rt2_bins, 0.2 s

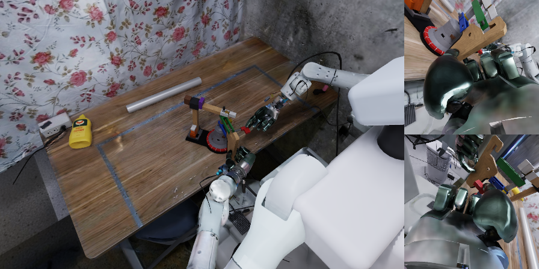R 368 -72 133, 15 99 0, -3 1 100, 14, tips 44 -144 240, 43 -167 240, 37 -138 147, 59 -137 142, 72 -143 123. L 318 40 107, 93 -30 -23, -31 -95 0, 12, tips -29 159 227, -29 183 227, -9 153 138, 12 156 132, 27 165 118. Camera -57 482 1002, 47 -35 -81, -59 -80 0

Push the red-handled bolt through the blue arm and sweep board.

0 128 128 128 128 128 128 255 128 128 128 128 128 128 128 128 128 128 128 128 128 128 128 132 127 128 128 128 128 255 128 128 128 128 128 128 128 128 128 128 128 128 128 128 128
